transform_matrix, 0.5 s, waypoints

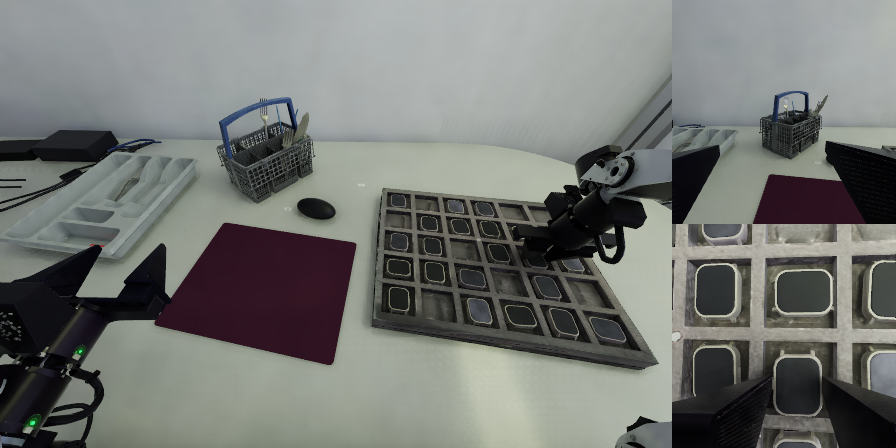R 354 -406 42, 19 -3 -98, -13 -99 1, 39. L 241 296 202, 100 1 -4, 1 -100 2, 88. Camera 32 8 481, 69 1 -73, 1 -100 -1
right matrix: 0.973 -0.131 0.188 0.354 -0.127 -0.991 -0.032 -0.406 0.191 0.007 -0.982 0.042; gripper: 0.039
left matrix: 0.036 0.007 0.999 0.241 0.017 -1.000 0.006 0.296 0.999 0.016 -0.036 0.202; gripper: 0.088

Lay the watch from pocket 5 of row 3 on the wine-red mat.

right matrix: 0.980 -0.015 0.199 0.350 -0.015 -1.000 -0.006 -0.359 0.199 0.003 -0.980 0.081; gripper: 0.027
